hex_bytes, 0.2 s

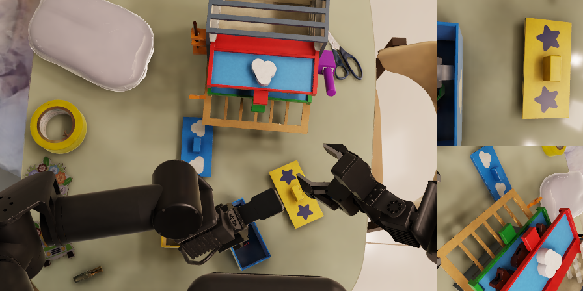R 183 964 184, -53 63 57, 67 -11 74, 68. L 41 1094 81, 29 95 14, 43 1 -90, 16. Camera 1168, 0 97 22, 100 0 0

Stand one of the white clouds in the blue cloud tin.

8008008008008008005C17ED7FB85E800800800FFF
